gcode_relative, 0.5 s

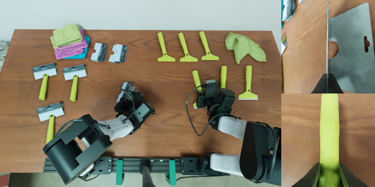R 344 -280 43, 75 8 -65, 13 -99 2, 23. L 298 116 46, 74 35 -58, -23 -68 -70, 1. Camera 64 34 794, 34 -1 -94, 0 -100 1

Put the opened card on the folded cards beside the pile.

T1 G91 G1 X3.1 Y-8.0 Z-22.5 A-0.5 B-0.7 C-13.3 S0.0
T2 G91 G1 X60.4 Y0.7 Z59.8 A-3.0 B-1.2 C4.7 S0.0
